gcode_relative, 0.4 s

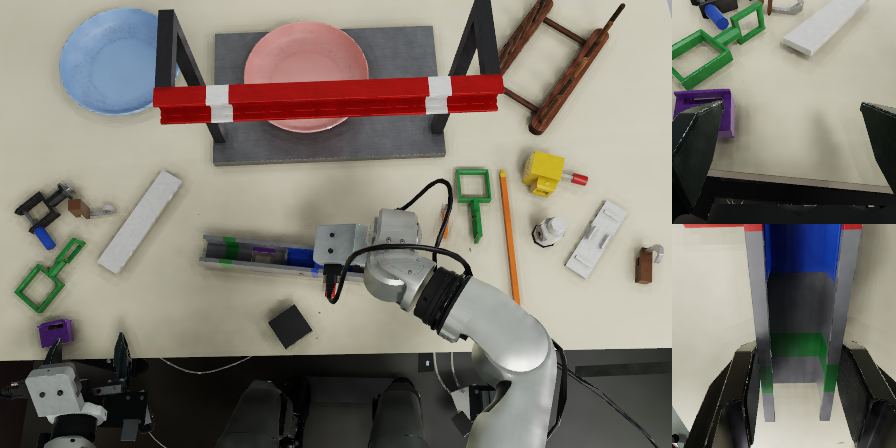R 309 -78 30, -1 5 -100, 100 -9 -2, 38. L 194 305 45, 93 11 -35, 13 -99 3, 78. Camera 136 -21 830, 28 1 -96, 2 -100 0

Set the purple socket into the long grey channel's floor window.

T1 G91 G1 X-0.5 Y0.0 Z-5.1 A0.0 B0.0 C0.0 S0.0
T2 G91 G1 X-10.5 Y27.3 Z-6.0 A0.2 B0.5 C2.8 S78.7
